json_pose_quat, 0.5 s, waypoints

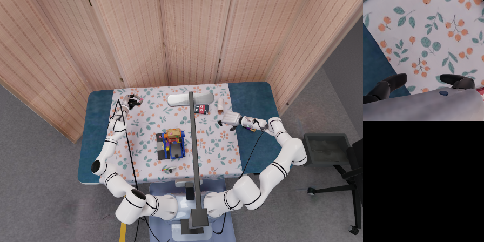R 440 -259 183, -15 12 -98, 53 85 2, 52, tips -10 90 129, -21 131 150, -26 82 95, -39 82 75, -56 86 66. L 624 252 263, 42 -90 -14, 85 44 -29, 19, tips 15 95 112, 38 120 138, 39 81 90, 54 82 79, 65 87 60. Camera -110 31 1359, 46 -1 -89, -7 -100 -2
{"right": {"position": [0.440, -0.259, 0.183], "rotation": [0.088, -0.273, -0.957, -0.037], "gripper": 0.052, "thumb": [-0.010, 0.090, 0.129], "index": [-0.021, 0.131, 0.150], "middle": [-0.026, 0.082, 0.095], "ring": [-0.039, 0.082, 0.075], "little": [-0.056, 0.086, 0.066]}, "left": {"position": [0.624, 0.252, 0.263], "rotation": [0.495, 0.305, 0.689, -0.432], "gripper": 0.019, "thumb": [0.015, 0.095, 0.112], "index": [0.038, 0.120, 0.138], "middle": [0.039, 0.081, 0.090], "ring": [0.054, 0.082, 0.079], "little": [0.065, 0.087, 0.060]}}

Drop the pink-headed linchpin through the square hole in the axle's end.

{"right": {"gripper": 0.050, "thumb": [-0.010, 0.090, 0.130], "index": [-0.021, 0.132, 0.150]}, "left": {"position": [0.569, 0.209, 0.249], "rotation": [0.568, 0.305, 0.557, -0.524], "gripper": 0.000, "thumb": [0.015, 0.095, 0.113]}}
